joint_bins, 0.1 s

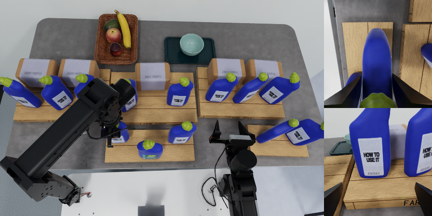R joints 0 0 1 -11 2 6, 239 -309 133, 98 -3 -20, -5 -100 -8, 88. L joints -41 93 97 -94 -1 -130, 212 124 206, -1 3 -100, 100 -1 -1, 35. Camera -7 8 932, 37 -7 -93, -4 -100 6

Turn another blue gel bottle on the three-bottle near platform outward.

128 128 128 128 128 128 255 126 125 126 128 128 161 0
